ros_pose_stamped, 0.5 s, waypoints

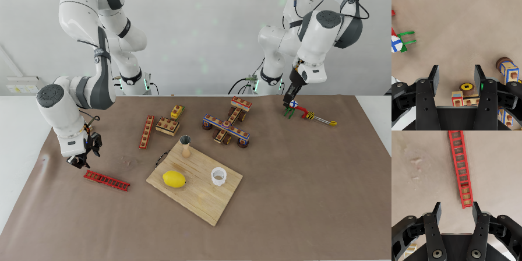R 619 -436 127, 2 -3 -100, 88 -47 3, 53. L 400 342 220, 0 0 -100, 77 -64 0, 49. Camera 1043 -50 897, -59 1 -81, 1 100 1
right_pose: {position: {x: 0.6187, y: -0.4358, z: 0.1275}, orientation: {x: 0.857, y: 0.516, z: -0.001, w: 0.017}}
right_gripper: {position: 0.0531}
left_pose: {position: {x: 0.4004, y: 0.3417, z: 0.2201}, orientation: {x: -0.905, y: -0.426, z: 0.002, w: 0.000}}
left_gripper: {position: 0.0492}

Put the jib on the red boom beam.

right_pose: {position: {x: 0.6321, y: -0.4639, z: 0.0434}, orientation: {x: 0.805, y: 0.590, z: -0.047, w: 0.029}}
right_gripper: {position: 0.0538}
left_pose: {position: {x: 0.4005, y: 0.3416, z: 0.2200}, orientation: {x: -0.905, y: -0.426, z: 0.002, w: 0.000}}
left_gripper: {position: 0.0496}
